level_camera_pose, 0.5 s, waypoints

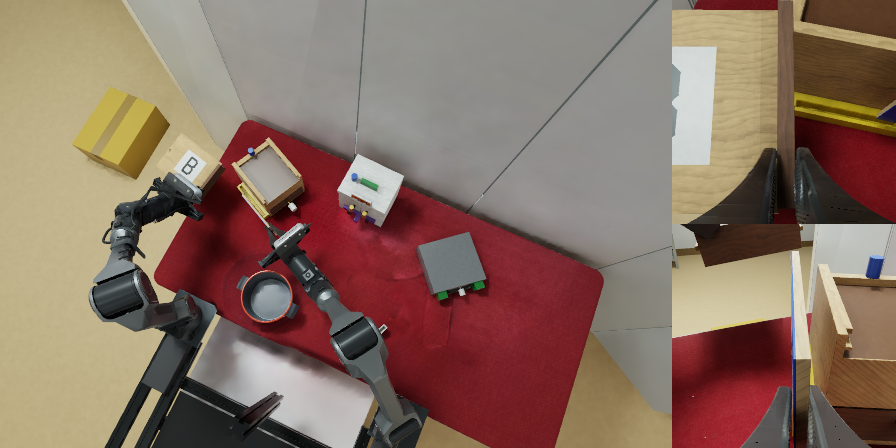R -198 1165 321, -62 21 76, 77 -7 64, 6. L -393 1118 414, 44 70 57, 79 0 -62, 8. Camera 1290, -1 96 27, 100 1 0
R451791330438521576577493564006 L402780354544570557579500438008

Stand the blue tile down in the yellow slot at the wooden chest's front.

R443793344437516576577499564000 L402780354544570557579501438000
